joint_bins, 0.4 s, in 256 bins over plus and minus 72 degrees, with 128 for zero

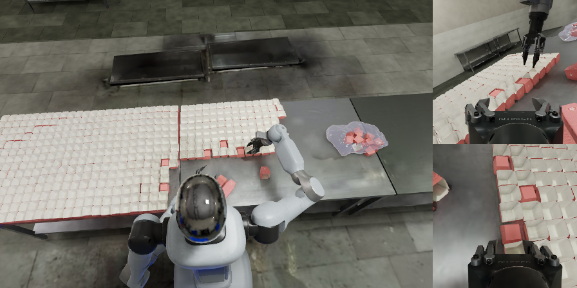R joints -23 42 -12 74 -4 -13 -73, 562 -280 107, 20 44 -88, 98 -13 16, 48. L joints 90 -71 -5 -120 16 15 11, 408 -35 154, 77 -59 -26, -64 -69 -33, 80. Camera -186 -28 1428, 52 -4 -85, -7 -100 0

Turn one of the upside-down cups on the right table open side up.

137 132 116 118 129 135 128 121 122 125 131 134 130 127 129 200
